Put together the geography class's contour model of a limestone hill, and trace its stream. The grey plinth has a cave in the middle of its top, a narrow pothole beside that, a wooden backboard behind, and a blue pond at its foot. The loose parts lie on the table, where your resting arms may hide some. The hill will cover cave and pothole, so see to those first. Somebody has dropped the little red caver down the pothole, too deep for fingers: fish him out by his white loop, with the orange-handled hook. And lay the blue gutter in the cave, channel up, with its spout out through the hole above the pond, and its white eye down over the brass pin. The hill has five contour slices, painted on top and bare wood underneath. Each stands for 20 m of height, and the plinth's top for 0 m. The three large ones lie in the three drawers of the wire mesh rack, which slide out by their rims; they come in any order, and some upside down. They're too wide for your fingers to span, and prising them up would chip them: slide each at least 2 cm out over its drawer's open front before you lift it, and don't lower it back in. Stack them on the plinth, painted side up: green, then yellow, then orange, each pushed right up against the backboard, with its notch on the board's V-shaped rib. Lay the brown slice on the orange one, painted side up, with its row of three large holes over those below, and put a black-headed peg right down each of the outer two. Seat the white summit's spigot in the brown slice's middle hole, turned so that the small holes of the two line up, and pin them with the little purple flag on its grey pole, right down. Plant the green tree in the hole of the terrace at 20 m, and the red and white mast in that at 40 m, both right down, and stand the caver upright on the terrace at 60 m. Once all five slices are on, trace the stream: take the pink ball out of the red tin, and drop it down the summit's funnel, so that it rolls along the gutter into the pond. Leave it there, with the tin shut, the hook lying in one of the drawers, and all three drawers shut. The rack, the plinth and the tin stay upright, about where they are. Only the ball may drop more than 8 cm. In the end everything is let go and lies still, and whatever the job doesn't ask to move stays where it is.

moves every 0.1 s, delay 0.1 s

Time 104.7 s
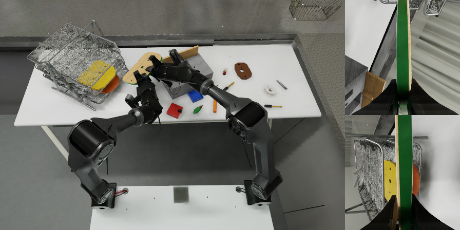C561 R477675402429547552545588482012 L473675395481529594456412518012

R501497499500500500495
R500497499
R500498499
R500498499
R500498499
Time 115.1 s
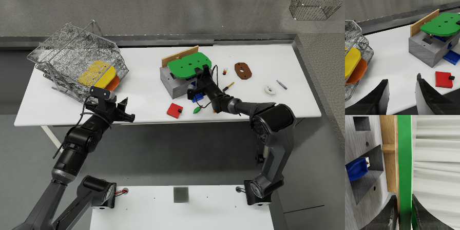C561 R529684410463520591492402518012 L459653351525546585596503471032

R500510499
R499507499
R499506500
R499508500
R499509499
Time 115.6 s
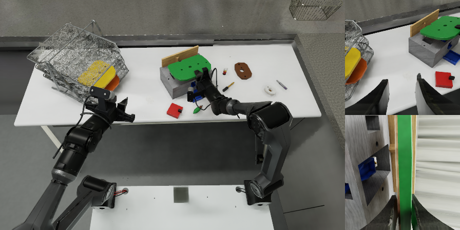C561 R529688410464520591491402518012 L459653351525546585596503471032

R499509499
R499506499
R498503499
hold
hold
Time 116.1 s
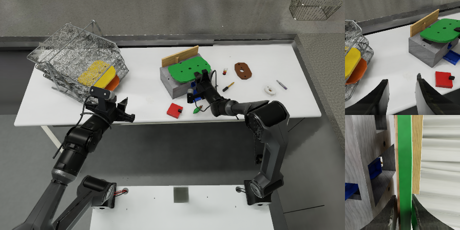C561 R529691410464520591491402518012 L459653351525546585596503471032

hold
hold
hold
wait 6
R504504502500499499490
R506508503
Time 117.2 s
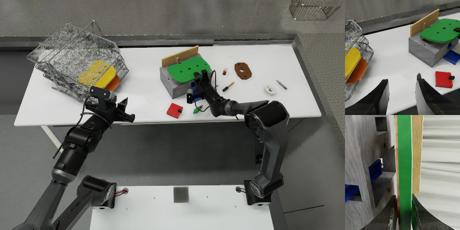C561 R528691410463520591491402518012 L459653351525546585596503471032

R506507503
R505505503
R504501502
R503500502
R503499502
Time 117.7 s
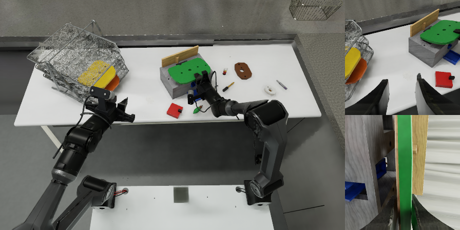C561 R529693410462521590490402519012 L459653351525546585596503471032

R504499502
R503502502
R501505501
R500507500500499500506
R500508500
R500508500500499500514
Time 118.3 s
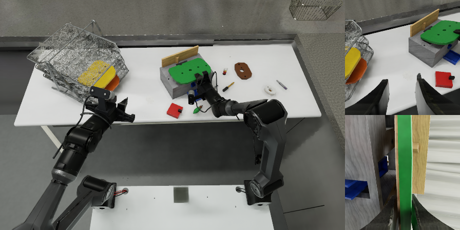C561 R530694410462521590490402518012 L459653351525546585596503471032

R500507500
R500509499
R500512498498500499495
R501514498
R500514498497500499504
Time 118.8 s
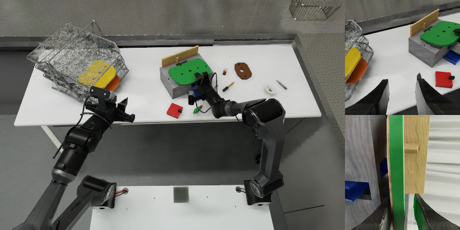C561 R530695411462518591491402516022 L459653351525546585596503471032

R500515498497500499511
R500515498497500499509
R500513498
R500510498
R500508498
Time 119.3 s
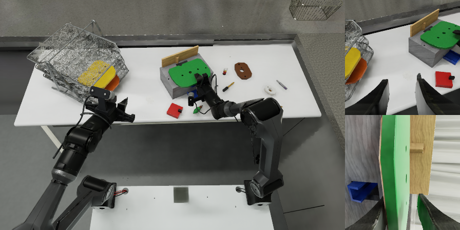C561 R530697411462518591492402516032 L459653351525546585596503471032

R500508497
R500508498
R500508498
R500508498
R500507498
R500505498
R500504499
R499502499
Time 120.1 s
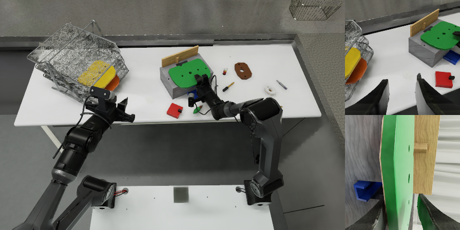C561 R530699410462520590491402518032 L459653351525546585596503471032

hold
hold
hold
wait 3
R505501493
R509502487
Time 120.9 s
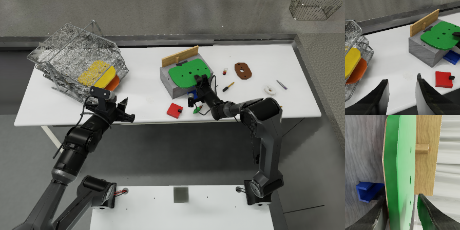C561 R530699410462521590491402519032 L459653351525546585596503471032

R511500482
R511496481502500500500
R507489488502498500500
R503485495502496501500
R500483499502495501500
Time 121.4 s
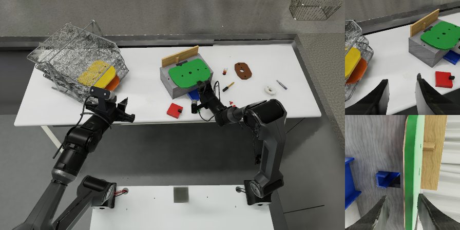C561 R533700403461523589489403520032 L459653351525546585596503471032

R500485499501495501500
R497491504500496500500
R495496510
R494497513
R495497515
